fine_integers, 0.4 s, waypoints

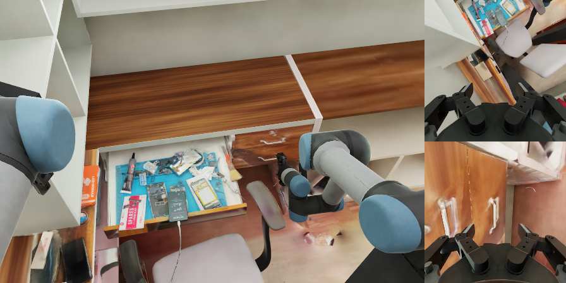R 656 -436 99, 79 -19 -59, -57 13 -81, 85. L 328 400 915, 2 1 -100, -69 -73 -1, 85. Camera -119 229 1431, 59 -25 -77, -39 -92 0
65618,-43608,9868,-14860,18690,-9551,8490,32778,40010,91533,-29100,11551,-188,8499

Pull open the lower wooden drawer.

68451,-44172,8309,-14851,18693,-9550,8490,32774,40012,91525,-29100,11550,-185,8500
